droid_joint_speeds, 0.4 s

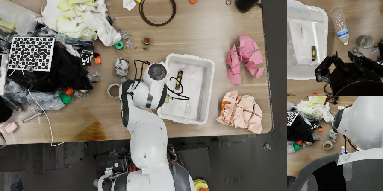R joints 24 27 -23 -122 24 145 -9, 572 24 142, -1 7 -100, 12 99 7, 47. Camera 404 61 1352, 10 -1 -100, -9 -100 0

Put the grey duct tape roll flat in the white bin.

[0.18, 0.13, 0.07, 0.06, -0.03, 0.07, 0.21, 0.47]
